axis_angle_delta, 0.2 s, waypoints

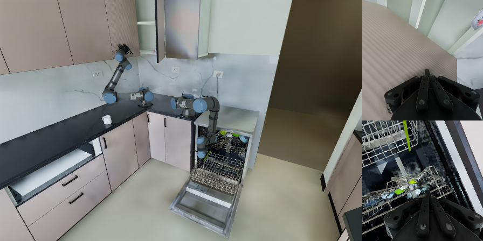R -63 -570 588, 97 18 -17, -10 91 40, 1. L -69 478 1530, 81 53 26, 50 -41 -76, 0. Camera -1641 -1111 1652, 79 43 -43, 48 -88 0

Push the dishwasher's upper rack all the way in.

right position: 0.4 0.0 0.0; rotation: 0.14 -0.11 -0.98 0.7; gripper: 0.0
left position: 0.0 0.0 0.0; rotation: -0.74 -0.38 0.56 0.1; gripper: 0.0
